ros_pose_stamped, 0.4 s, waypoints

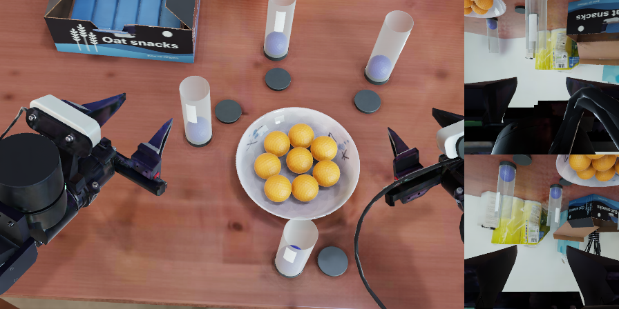R 317 -202 187, 84 35 -42, -42 90 -10, 58. L 324 119 181, 84 -48 -26, 49 87 -1, 66. Camera -3 6 741, 44 1 -90, 4 -100 1
right_pose: {position: {x: 0.3169, y: -0.2020, z: 0.1872}, orientation: {x: -0.209, y: 0.817, z: 0.078, w: 0.532}}
right_gripper: {position: 0.0578}
left_pose: {position: {x: 0.3240, y: 0.1195, z: 0.1813}, orientation: {x: 0.198, y: 0.767, z: -0.162, w: 0.588}}
left_gripper: {position: 0.0658}

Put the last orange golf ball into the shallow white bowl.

finished: true
